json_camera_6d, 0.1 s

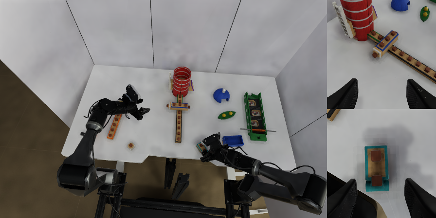R 218 203 961, -23 5 97, 88 -41 23, 54. L -90 -16 905, 64 -6 76, 56 72 -41, 55. Camera 993, 1 -49 -87
{"right": {"position": [0.218, 0.203, 0.961], "rotation": [-0.411, -0.910, -0.044, 0.883, -0.410, 0.228], "gripper": 0.054}, "left": {"position": [-0.090, -0.016, 0.905], "rotation": [0.523, -0.693, -0.495, 0.559, 0.718, -0.414], "gripper": 0.055}}

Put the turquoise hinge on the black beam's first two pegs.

{"right": {"position": [0.213, 0.203, 0.962], "rotation": [-0.427, -0.902, -0.062, 0.871, -0.429, 0.242], "gripper": 0.056}, "left": {"position": [-0.090, -0.016, 0.905], "rotation": [0.524, -0.694, -0.495, 0.559, 0.718, -0.415], "gripper": 0.055}}
